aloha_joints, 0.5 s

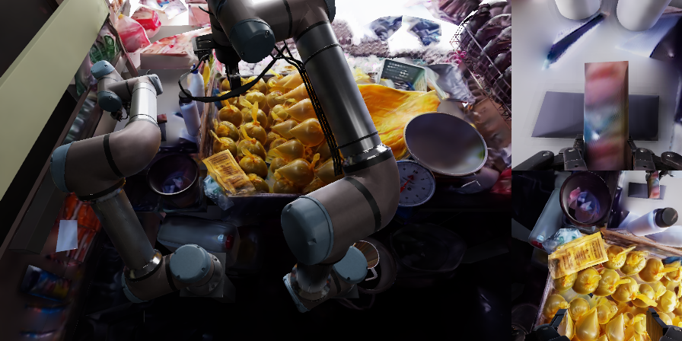R joints 116 -81 52 -73 -92 103, 451 106 667, 19 5 -98, 95 23 20, 82. L joints 109 -57 72 -105 -100 -86, 644 557 294, 5 -16 -99, -97 -26 -1, 44. Camera -167 18 1177, 52 3 -85, 1 -100 -3
[1.897, -0.996, 1.260, -1.829, -1.749, -1.495, 0.50, 2.022, -1.413, 0.915, -1.275, -1.598, 1.794, 0.94]

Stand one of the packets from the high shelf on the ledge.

[2.065, -1.427, 1.949, -2.535, -1.891, -1.083, 0.05, 2.022, -1.413, 0.915, -1.275, -1.598, 1.794, 0.94]
